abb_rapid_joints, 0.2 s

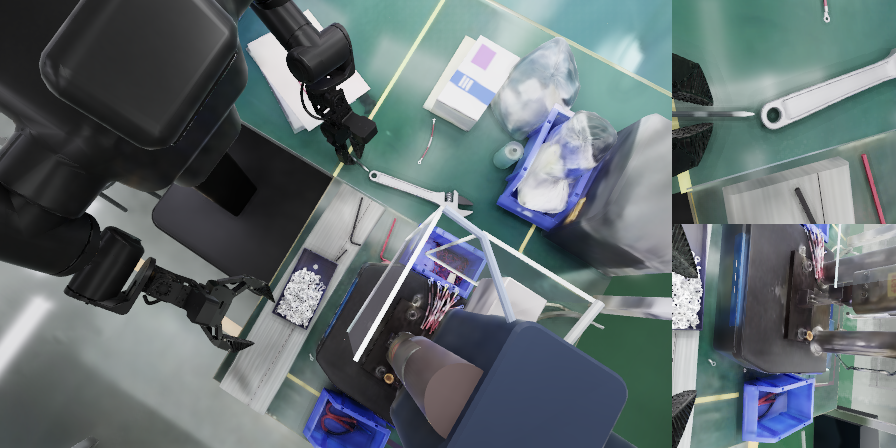R joints 60 -10 -4 -145 -7 25 2, 268 -234 177, 81 10 -57, 13 -99 1, 95. L joints 45 22 -1 -132 25 54 12, 192 241 14, 43 -7 -90, -15 -99 0, 18. Camera 343 -85 1038, -9 14 -99, 84 55 0
T_ROB_R: MoveAbsJ [59.7,-9.9,-4.1,-144.7,-7.2,24.6,2.0], vmax, fine, tool0;
T_ROB_R: g_MoveTo 94.6;
T_ROB_L: MoveAbsJ [44.9,22.4,-0.7,-132.0,24.7,54.2,12.3], vmax, fine, tool0;
T_ROB_L: g_MoveTo 17.6;

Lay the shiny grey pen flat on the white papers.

T_ROB_L: MoveAbsJ [45.4,22.5,-1.0,-131.5,24.3,52.7,12.3], vmax, fine, tool0;
T_ROB_L: g_MoveTo 0.0;
